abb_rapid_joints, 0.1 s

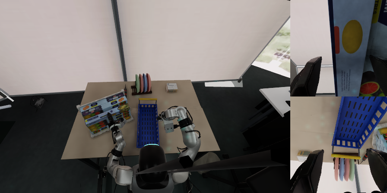R joints -152 -50 120 39 32 -78 75, 300 -87 300, 36 5 -93, -16 99 0, 55. L joints -32 34 -7 -21 87 43 -44, 373 273 211, 89 45 -1, -2 0 -100, 62. Camera -87 48 1020, 62 -3 -79, -3 -100 2
T_ROB_R: MoveAbsJ [-152.0,-50.3,120.4,39.5,31.9,-78.0,75.1], vmax, fine, tool0;
T_ROB_R: g_MoveTo 55.3;
T_ROB_L: MoveAbsJ [-31.8,34.3,-6.9,-20.7,87.3,42.8,-43.5], vmax, fine, tool0;
T_ROB_L: g_MoveTo 61.6;

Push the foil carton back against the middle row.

T_ROB_R: g_MoveTo 55.7;
T_ROB_L: g_MoveTo 62.4;
